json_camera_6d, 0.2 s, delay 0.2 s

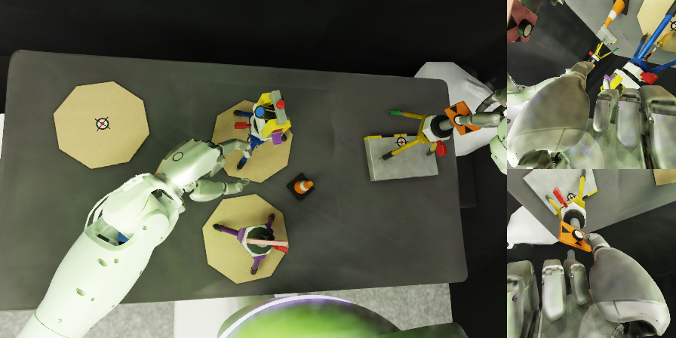R 460 -111 710, -14 10 99, -89 43 -17, 35, tips -52 -68 200, -49 -111 198, -29 -73 101, -9 -77 96, 11 -85 87. L -18 -2 666, 75 9 66, 6 -100 7, 40, tips -48 72 197, -47 121 196, -23 80 98, -2 81 92, 15 86 84. Camera 857, 19 -16 -97
{"right": {"position": [0.460, -0.111, 0.710], "rotation": [0.436, 0.900, -0.026, -0.889, 0.426, -0.166], "gripper": 0.035, "thumb": [-0.052, -0.068, 0.200], "index": [-0.049, -0.111, 0.198], "middle": [-0.029, -0.073, 0.101], "ring": [-0.009, -0.077, 0.096], "little": [0.011, -0.085, 0.087]}, "left": {"position": [-0.018, -0.002, 0.666], "rotation": [-0.663, 0.011, 0.749, 0.061, -0.996, 0.068], "gripper": 0.040, "thumb": [-0.048, 0.072, 0.197], "index": [-0.047, 0.121, 0.196], "middle": [-0.023, 0.080, 0.098], "ring": [-0.002, 0.081, 0.092], "little": [0.015, 0.086, 0.084]}}

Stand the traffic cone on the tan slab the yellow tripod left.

{"right": {"position": [0.460, -0.111, 0.711], "rotation": [0.436, 0.899, -0.025, -0.889, 0.427, -0.165], "gripper": 0.038, "thumb": [-0.052, -0.068, 0.200], "index": [-0.049, -0.111, 0.198], "middle": [-0.029, -0.073, 0.101], "ring": [-0.009, -0.077, 0.096], "little": [0.011, -0.085, 0.087]}, "left": {"position": [0.083, 0.019, 0.626], "rotation": [-0.687, -0.203, 0.698, 0.285, -0.959, 0.002], "gripper": 0.043, "thumb": [-0.048, 0.072, 0.197], "index": [-0.047, 0.120, 0.196], "middle": [-0.023, 0.080, 0.098], "ring": [-0.002, 0.081, 0.092], "little": [0.015, 0.086, 0.084]}}
